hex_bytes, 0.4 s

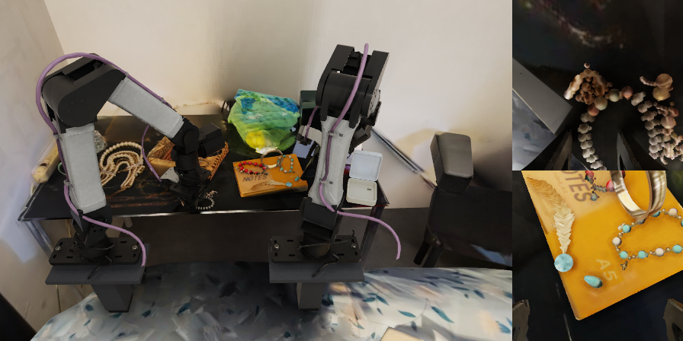R 137 637 745, -62 77 16, 28 2 96, 85. L -174 700 668, 1 100 1, 44 -2 90, 28. Camera 713, -1 66 75, 100 1 0

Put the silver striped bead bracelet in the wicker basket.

8008008008008008000B47E48497A77D37F47FEFFF
